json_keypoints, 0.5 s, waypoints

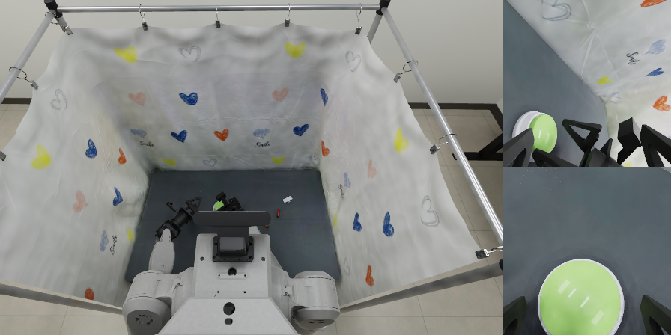R 484 88 48, 57 47 -68, 63 -77 -1, 89. L 459 200 153, 81 -55 -22, -2 -39 92, 89. Camera -87 -35 1385, 52 -2 -86, -1 -100 2
{"right": {"points": [415.8, 31.5, 129.5, 449.5, 130.2, 48.8, 518.5, 45.7, 48.1]}, "left": {"points": [361.9, 264.9, 179.2, 458.1, 178.1, 203.5, 460.2, 220.9, 103.3]}}

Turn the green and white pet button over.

{"right": {"points": [419.7, 38.2, 120.5, 455.8, 136.3, 40.1, 523.6, 50.9, 40.4]}, "left": {"points": [361.8, 264.3, 180.1, 458.2, 177.5, 203.2, 460.1, 221.4, 103.5]}}
